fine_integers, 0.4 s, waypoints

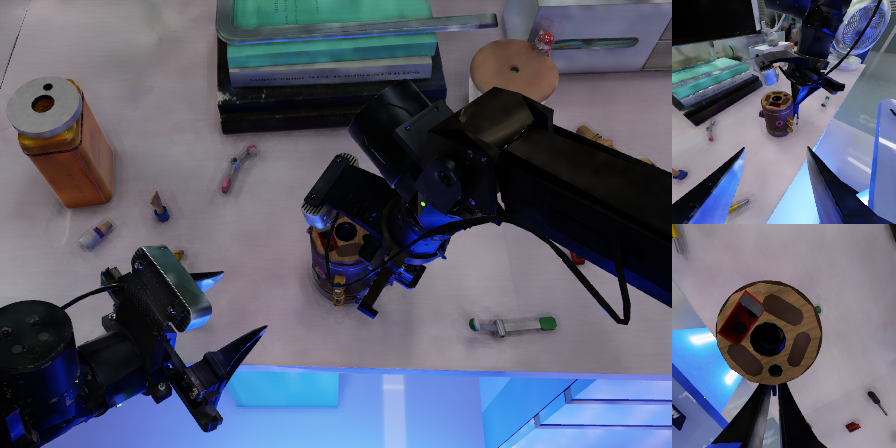R 287 -47 79, 10 19 -98, 87 -50 -1, 9. L 223 100 127, 59 -73 -34, -78 -63 0, 60. Camera 6 3 682, 48 1 -88, 0 -100 -1
28734,-4680,7933,-26072,-15037,-2817,885,22349,9978,12715,20146,-9561,14139,5956

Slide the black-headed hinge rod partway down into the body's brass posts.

28649,-4906,9345,-26033,-15032,-2969,764,22349,9978,12722,20135,-9581,14130,6032
